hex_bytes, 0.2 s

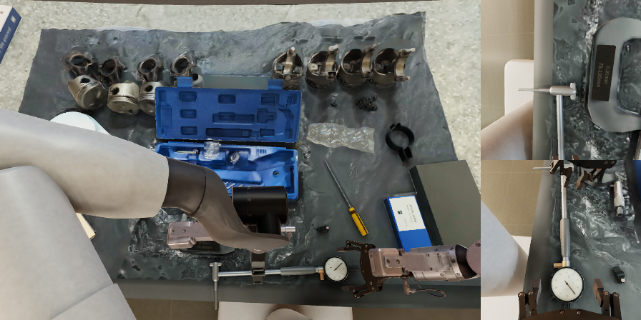R 222 706 29, -70 72 -2, -2 1 100, 70. L 31 712 40, 0 97 -26, -3 26 97, 19. Camera 767, 0 93 36, 100 0 0

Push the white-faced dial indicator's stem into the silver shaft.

87D82D6788078058060007EC89467080D803804BBD
